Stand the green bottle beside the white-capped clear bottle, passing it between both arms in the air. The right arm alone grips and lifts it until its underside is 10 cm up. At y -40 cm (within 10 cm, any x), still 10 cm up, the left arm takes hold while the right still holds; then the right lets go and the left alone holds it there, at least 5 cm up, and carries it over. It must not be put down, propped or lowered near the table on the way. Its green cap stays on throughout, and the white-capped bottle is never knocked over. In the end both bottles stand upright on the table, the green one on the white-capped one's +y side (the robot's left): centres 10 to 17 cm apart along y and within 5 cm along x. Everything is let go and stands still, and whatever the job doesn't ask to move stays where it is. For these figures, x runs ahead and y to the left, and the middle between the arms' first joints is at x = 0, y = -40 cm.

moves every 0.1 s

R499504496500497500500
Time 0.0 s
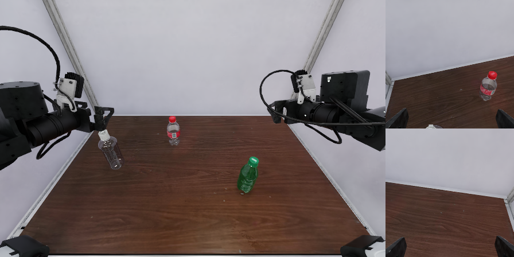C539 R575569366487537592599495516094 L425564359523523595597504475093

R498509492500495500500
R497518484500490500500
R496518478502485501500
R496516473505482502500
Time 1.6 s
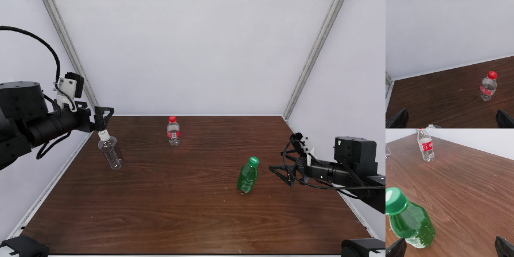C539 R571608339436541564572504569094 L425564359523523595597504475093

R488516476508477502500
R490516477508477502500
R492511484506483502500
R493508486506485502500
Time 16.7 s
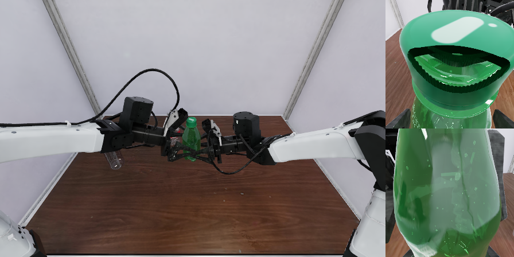C539 R498599346402518505505501600054 L500590346593534514516497401087

L505487502502500497491
L505488502502500497491
L505487502502501497491
L505487502502501497491
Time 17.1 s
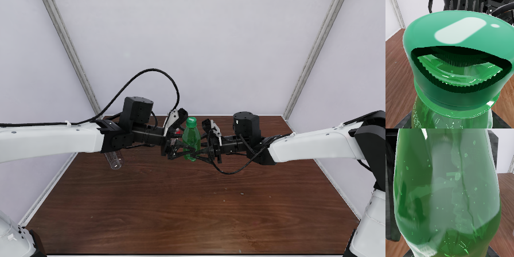C539 R498599346402518505505501600054 L500590346593534515517497401071

L505487502502501497491
L505487501502501497491
L505488501502501497491
L505487502502501497491
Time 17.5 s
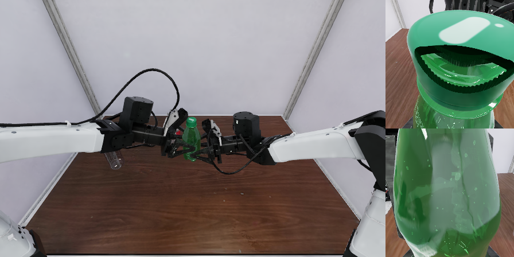C539 R498599346402518504505501600054 L500590346593535515517497402059

L505487501502501497491
L506487500502502497491
L506487500502502497491
L505487500502502497491
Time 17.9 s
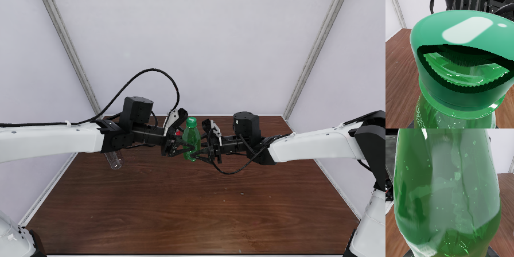C539 R498599346402518504505501600054 L500590347593535515517497402053

L505487500502502497491
L505487500502502497495
L505487500502502497495
L506487500502502497495
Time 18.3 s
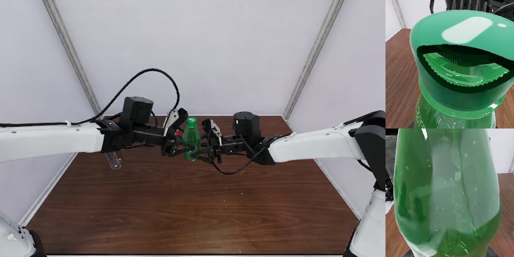C539 R498599346402518504505501600054 L500590347593535515517497402053

L505487500502502497506
L505488500502502497500
L505488499502502497500
L505488499502502497500
L505488499502502497500
L505488499502502497500
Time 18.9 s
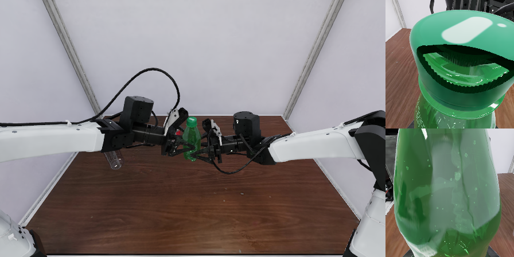C539 R498599346402518504505501600054 L500590347592535515517497402053

L505488499502502497500
L504489499502502497500
L504489499502501497500
L504489499502501497500
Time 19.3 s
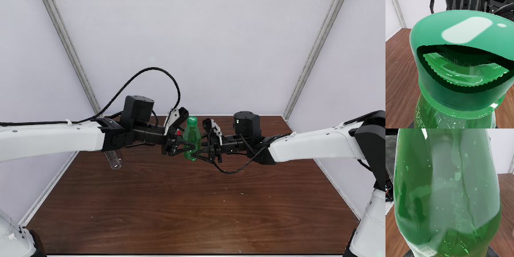C539 R498599346402518505505501600054 L500590347592535515517497402053

L504489499502501497500
L504489499502501497500
L504489499502501497500
L503489499502501496500
L504490499503501496500
L504490499502501497500
L503489499503501496500
L503489499503501496500
R499501499500499500540 L504490499503501496500
R499501499500499500540 L504490499503501496500
R500501500500499500529 L502492499502501497500
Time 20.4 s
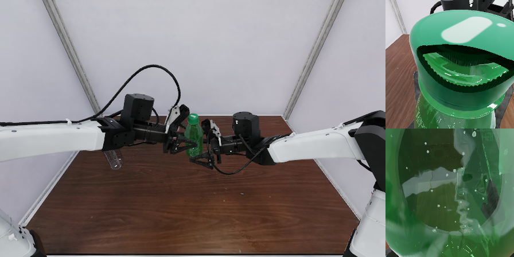C539 R497599345402518504505501600092 L502587347594532515516499401053

R502500502 L498501499
R503500503 L496505499
R503500503 L496506499
R503500504 L496506499
R509498503 L496506499
R515497503 L496506499
R528495503 L496506499
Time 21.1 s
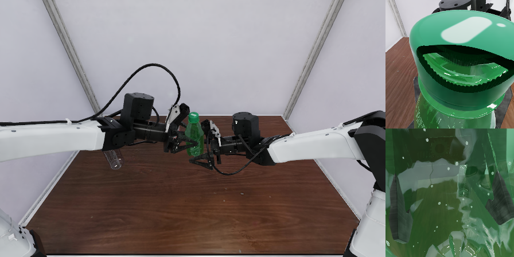C539 R497599345402519504504500600093 L503586347594530515516500401053

R539493500 L496506499
R551489499 L491503500
R556481496 L486500501498498502500
R547478493502498502500 L485499499498498502500
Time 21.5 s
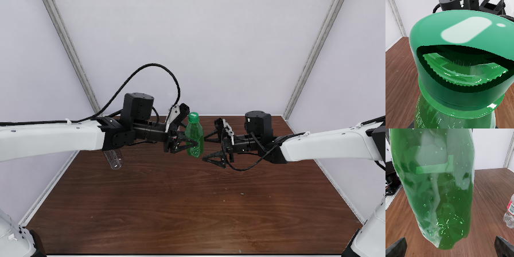C539 R510599347402520507507501600093 L502585347594530515516499401053

R543481490501497502500 L472491502499494502500
R540487489500496501500 L462486503499492501500
R533493489498496501500 L465489502498492502500
R527495490498497501500 L462489503498490502500
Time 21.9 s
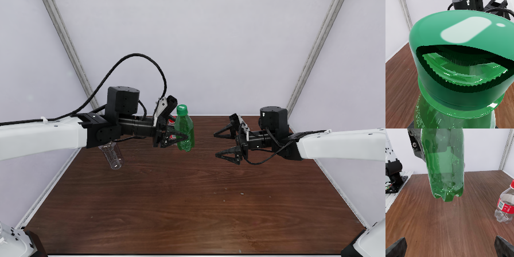C539 R519595347402519507507500600093 L494578348594528521522501402053

R521495489498497501500 L462493503497489503500
R519495489499497501500 L455497505495487504500
R517494491499497502500 L463500506495488504500
R514493492499498502500 L462499507496486503500
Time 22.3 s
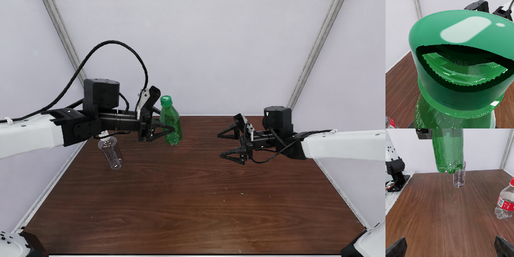C539 R522595347402519506506500600093 L483572349592527529530501405053

R511495492499498502500 L461502507495485504500
R510495492 L453503509494482504500
R510495492 L461503509495484504500
R510494493 L460502508496484504500
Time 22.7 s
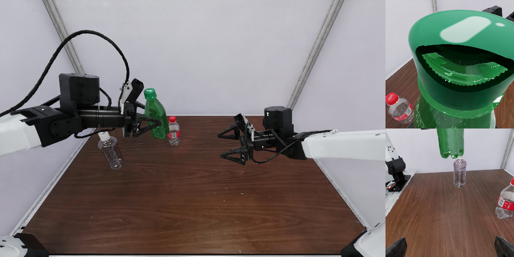C539 R522595346402519505506501600093 L473568351588527539541500409053

R510494493 L460504507495483504500
R510494493 L453506510494480504500
R509494493 L448504510494478503500
R509494493 L447503510494477503500
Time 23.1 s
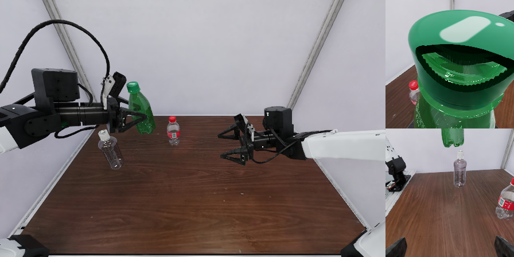C539 R522595346402519505506501600093 L460564352580527553555500417053

R510494493 L451506510494479503500
R510494493 L450509510494478503500
R509494493 L449510510493478503500
R509494493 L452511510493479503500
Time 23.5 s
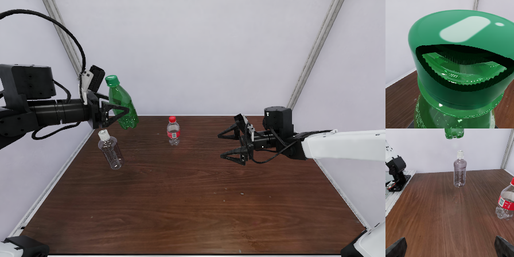C539 R522595346402519505506501600093 L446561355569528567570499428053

R509494493 L450510509494478503500
R510494493 L450510509494478503500
R510494493 L451509509494479502500
R508494494 L449510509495478502500
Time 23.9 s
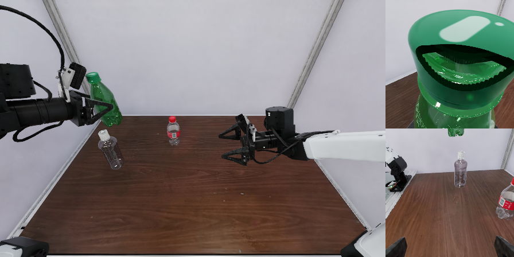C539 R523595346402519505505501600093 L434560357557529577580498441053

R506495496 L448512509495478502500
R506497496 L449512509495479502500
R506497496 L447515508495479502500
R506497496 L447520508495480501500
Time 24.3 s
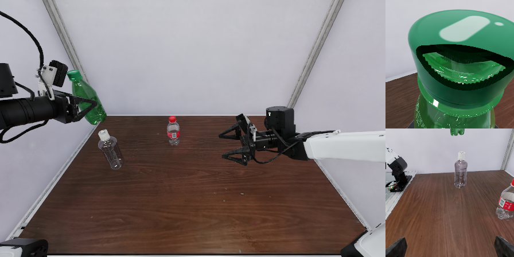C539 R523594346402519505505501600093 L418559359540530586591498458053

R506497496 L446523508495479501500
R506497496 L461521505495484501500
R505497497 L463521506497485501500
R503497498 L462523506498486501500
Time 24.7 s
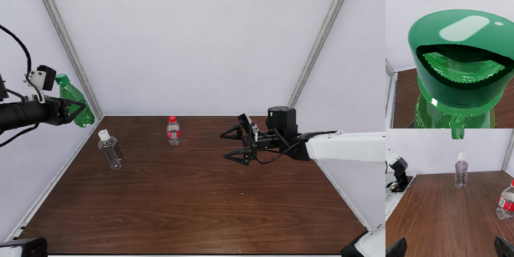C539 R524594345402518505505501600093 L407564360528533590596497471053

R502498499 L452529508498483501500
R502499499 L461522507499486501500
R502499499 L466524507500487502500
R502499499 L468528507500488502500
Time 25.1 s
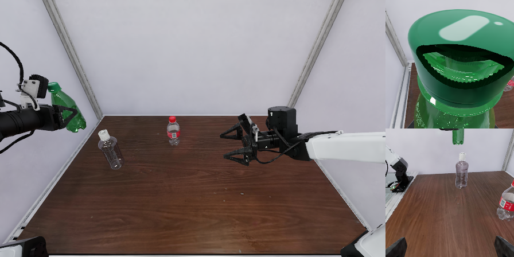C539 R524594345402518504504501600093 L397570361518534592598496483053

R502499499 L462537508500485502500
R502499499 L468529506500487502500
L472530507501490502500
L475532507501492502500
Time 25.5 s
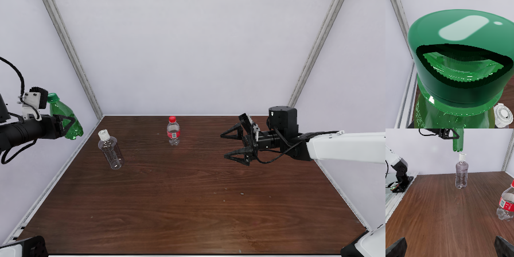C539 R524593345402518504504501600093 L390579362509535593600496491053

L472543506501492501500
L478536505500493501500
L483535505501495502500
L486532505503497502500
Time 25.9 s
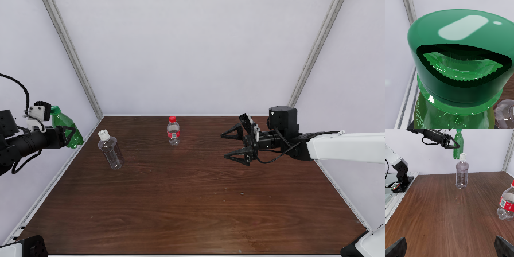C539 R524593344402518504504501600093 L385591362505536593600496496053

L485541504503498502500
L487535503
L490533503502499502500
L493530504504500503500
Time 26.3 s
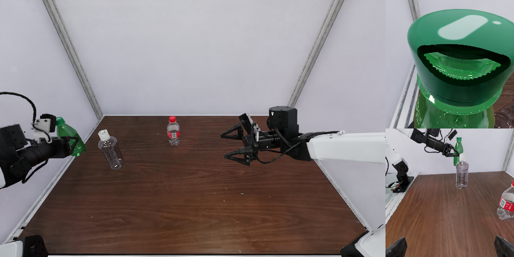C539 R524593344402518504504501600093 L382603363504537593600494498053

L493538503504500503500
L494533501502500503500
L494526501503500504500
L495516502506500505500
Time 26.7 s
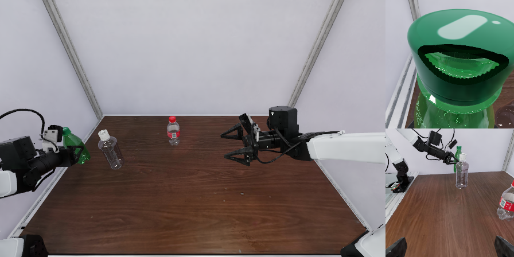C539 R524593344402518504504501600093 L382614363504537593600494498053

L495518502505500504500
L495522499502499503500
L495516500503499503500
L495511500503499504500
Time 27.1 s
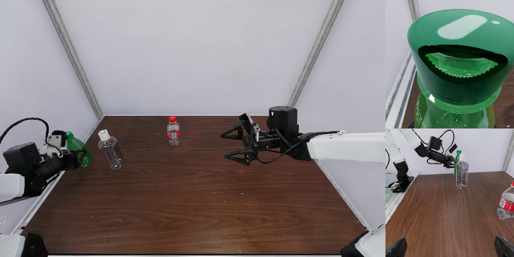C539 R524593344402518504504501600093 L381620364504536593600494497053

L496511499503499503500
L496512498502499503500
L496510497501499503500
L496510497
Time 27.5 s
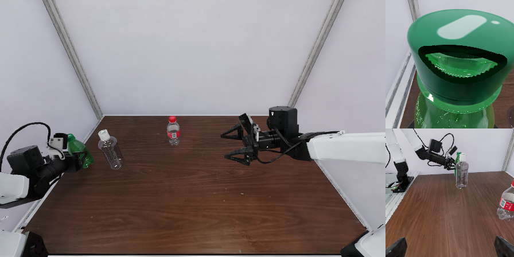C539 R524593344402518504504501600093 L381622364504535594600495497053

L496510497
L497512496
L497513495
L497509495
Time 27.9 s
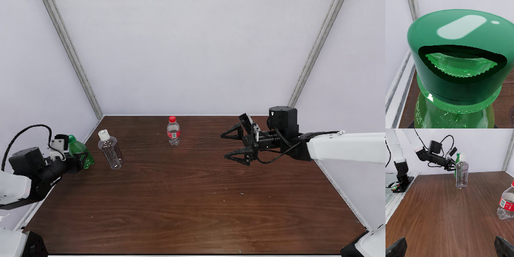C539 R524593344402518504504501600093 L381624364504534594600495497053

L497506496
L497506496
L497507495
L497508495
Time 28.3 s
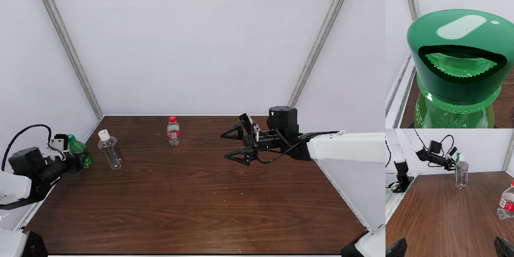C539 R524593344402518504504501600093 L381623364504533594600496497053

L497508495
L497508495
L497508495
L497508495
L497508495
L497508496
L497505497
L498504498
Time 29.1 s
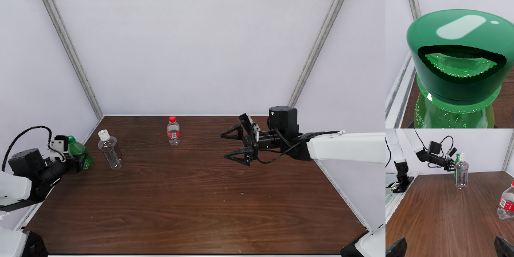C539 R524593344402518504504501600093 L381624364503533594600497497053

L499504498
L499504498
L499504498
L499504498
L499504498
L499504498
L499504498
L499504499
L499504499
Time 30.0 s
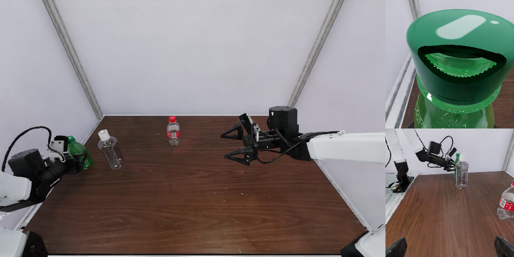C539 R524593344402518504504501600093 L381624363503533594600498497053

L499503499498499499540
L499503499498499499540
L499504499498499499529
L500503499
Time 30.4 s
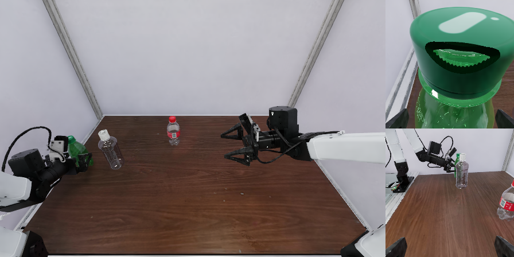C539 R524593344402518504504501600093 L381624363503533594600498497092

L500503499
L500503499
L499503499
L499501494
L499499488
L499494477
L500486470
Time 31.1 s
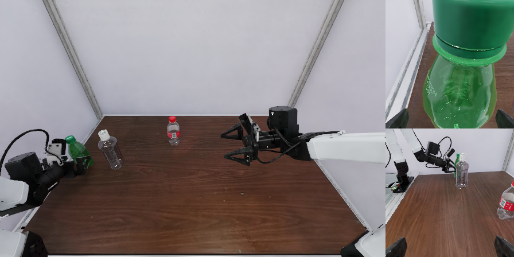C539 R524593344402518504504501600093 L379625359501535594600497500092

L502480466
L505483466500503499500
L507491469497504498500
L509501476495504497500
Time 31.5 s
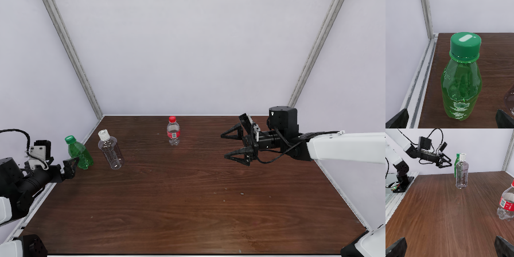C539 R524593344402518504504501600093 L377615350498529596600501502092

L510503476493504496500
L510501474493504495500
L508498475494504496500
L509498479495504496500
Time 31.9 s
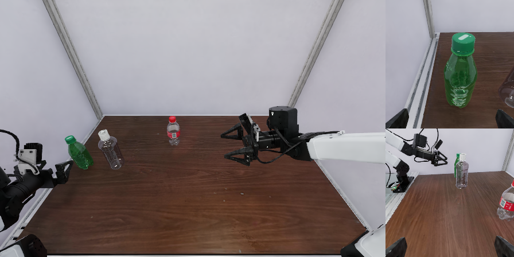C539 R524593344402518504504501600093 L377612343497529596600502502092

L511504488495505495500
L510506494495505495500
L508504498496504496500
L505500499498503497500
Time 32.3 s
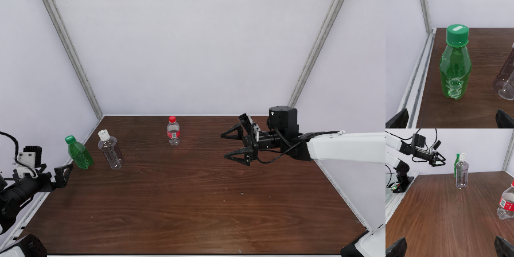C539 R524593344402518504504501600093 L379614341500533594600499500092

L504498500499502498500
L504496501
L503495501
L503495501
L503495502
L503495502
L503494502
L503495502
L503494502
L503494502
L503494502
L503495502
L503495502
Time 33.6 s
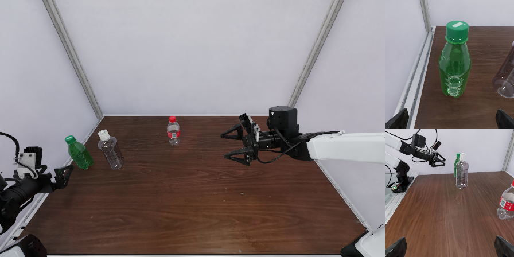C539 R524593344402518504504501600093 L379615340501534594600498500092

L503494502
L503494502
L503494502
L503493502
L503493502
L502493502
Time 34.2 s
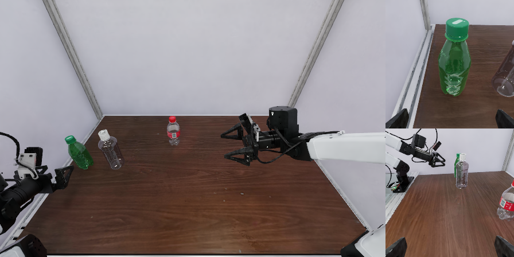C539 R524593344402518504504501600093 L379615340501535594600498500092

done
